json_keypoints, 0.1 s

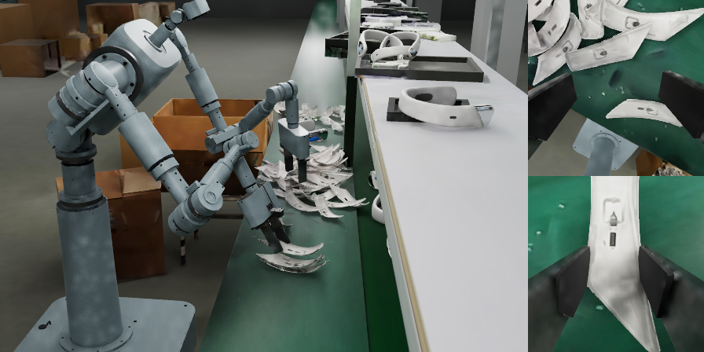R 456 -190 76, 47 -15 -87, -31 -95 0, 45. L 479 198 155, 6 16 -98, 50 -86 -11, 88. Camera 563 -1778 865, -9 93 -34, 100 10 0
{"right": {"points": [399.9, -171.6, 180.5, 466.4, -158.7, 76.3, 446.5, -220.6, 76.2]}, "left": {"points": [472.1, 178.4, 273.0, 506.6, 151.8, 148.8, 452.4, 244.4, 160.9]}}

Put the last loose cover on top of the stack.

{"right": {"points": [398.1, -177.9, 165.9, 462.6, -171.0, 61.5, 446.3, -221.5, 61.6]}, "left": {"points": [471.3, 177.4, 272.0, 505.5, 150.2, 147.9, 451.2, 242.8, 159.6]}}
